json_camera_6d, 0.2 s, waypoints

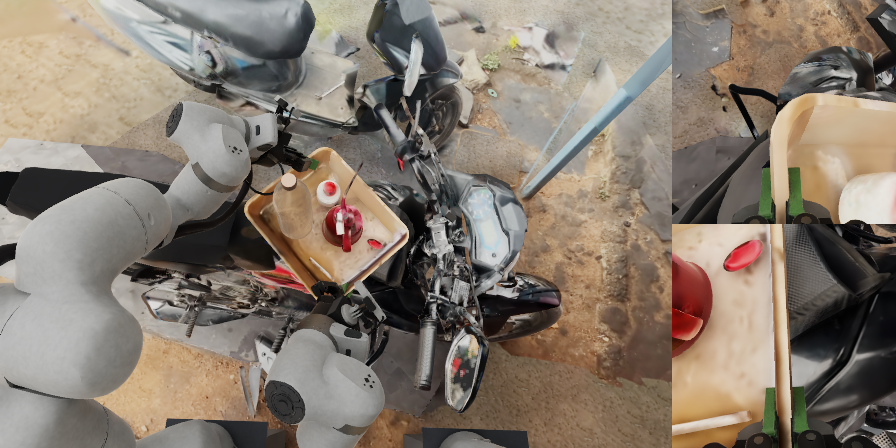R 20 144 921, 27 -33 90, 61 79 10, 11. L -59 -145 1017, 68 12 72, 59 51 -63, 10. Camera 1910, -2 -40 -92
{"right": {"position": [0.020, 0.144, 0.921], "rotation": [0.746, -0.519, -0.416, 0.607, 0.788, 0.104], "gripper": 0.011}, "left": {"position": [-0.059, -0.145, 1.017], "rotation": [0.444, -0.854, -0.271, 0.586, 0.505, -0.634], "gripper": 0.010}}

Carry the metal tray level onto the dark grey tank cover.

{"right": {"position": [0.015, 0.131, 0.912], "rotation": [0.778, -0.449, -0.439, 0.563, 0.809, 0.170], "gripper": 0.000}, "left": {"position": [-0.058, -0.151, 1.030], "rotation": [0.428, -0.855, -0.292, 0.585, 0.508, -0.632], "gripper": 0.000}}
